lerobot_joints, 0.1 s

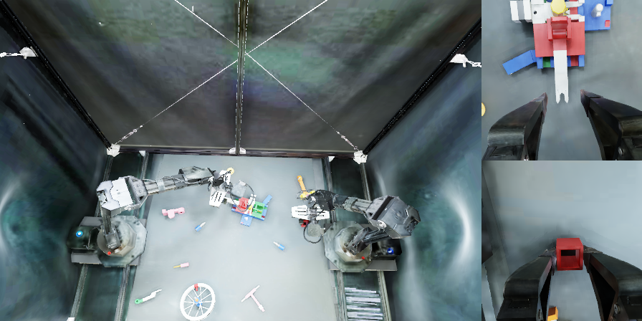R joints -42 -4 56 16 48 -142, 97 -301 17, -26 1 -97, 3 100 1, 25. L joints 29 18 9 -16 48 53, 185 39 78, -8 -32 -94, -96 28 -2, 36. Camera -202 5 1269, 43 -2 -90, 2 -100 3
{"right_j1.pos": -42.4, "right_j2.pos": -3.7, "right_j3.pos": 56.2, "right_j4.pos": 16.3, "right_j5.pos": 47.7, "right_j6.pos": -142.0, "right_grip.pos": 42, "left_j1.pos": 28.6, "left_j2.pos": 17.8, "left_j3.pos": 9.3, "left_j4.pos": -16.5, "left_j5.pos": 47.8, "left_j6.pos": 53.2, "left_grip.pos": 61}

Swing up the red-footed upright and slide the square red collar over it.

{"right_j1.pos": -41.9, "right_j2.pos": -5.5, "right_j3.pos": 55.4, "right_j4.pos": 15.4, "right_j5.pos": 50.3, "right_j6.pos": -140.5, "right_grip.pos": 0, "left_j1.pos": 28.6, "left_j2.pos": 17.8, "left_j3.pos": 9.3, "left_j4.pos": -16.5, "left_j5.pos": 47.8, "left_j6.pos": 53.2, "left_grip.pos": 62}
